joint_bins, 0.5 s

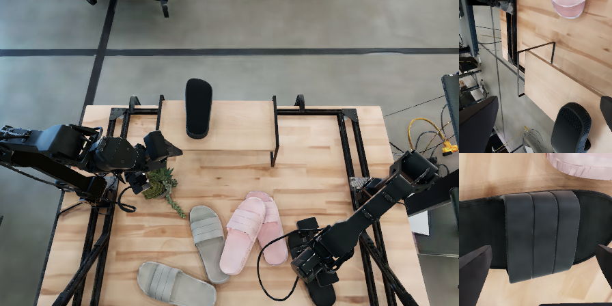R joints 41 98 67 -59 0 24, -190 -233 84, 0 0 -100, 96 27 0, 79. L joints -14 66 82 -62 -27 76, 7 167 354, 28 -73 -62, -7 63 -77, 79. Camera -303 15 1047, 43 0 -90, 0 -100 0

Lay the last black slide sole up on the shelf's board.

128 136 114 150 128 129 254 128 128 128 128 128 128 255
